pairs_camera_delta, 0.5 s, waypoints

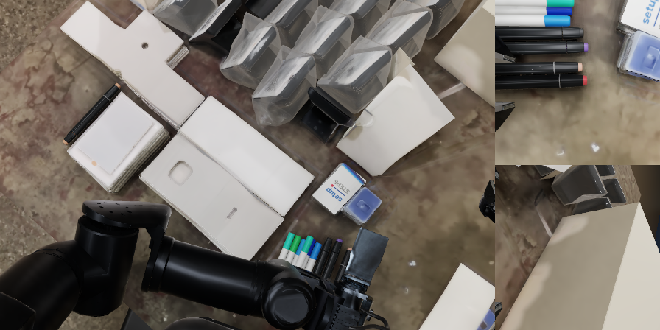R 436 29 902, 8 -69 72, 100 9 -2, 107. L 173 234 1008, 18 10 98, 90 38 -20, 40. Camera 1093, 0 -17 -99

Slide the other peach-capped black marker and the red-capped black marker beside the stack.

L: position x=+2 y=+2 z=+42 rotation rx=-1.9 ry=-2.3 rz=-1.0 grip=+1
